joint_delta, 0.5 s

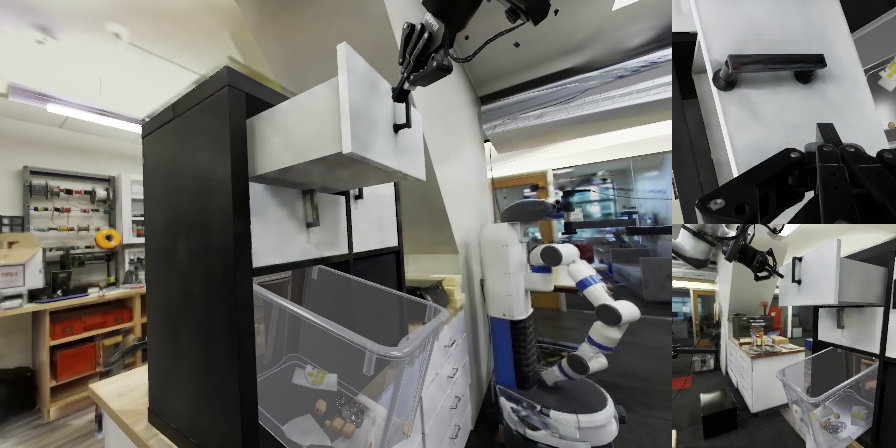R joints 65 -33 -24 -121 -73 102 -5, 521 90 627, 74 -46 -50, -40 29 -87, 0. Camera 370 518 398, 57 -82 5, -82 -57 -6

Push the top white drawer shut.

R486530487501494530515501
